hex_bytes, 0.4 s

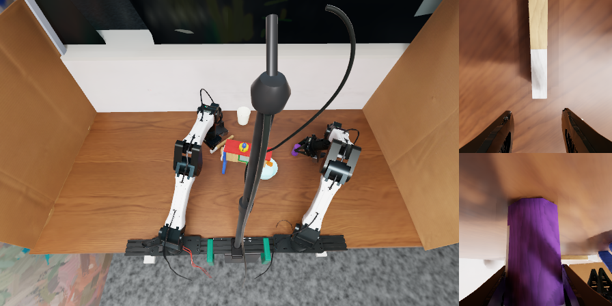R 357 940 648, -65 68 33, -48 -3 -88, 34. L -89 937 651, -3 100 -1, 68 2 -74, 32. Camera 995, 1 84 55, 100 -1 0

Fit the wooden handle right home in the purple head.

7C280A80C7F279E80674E800800800800800800A41
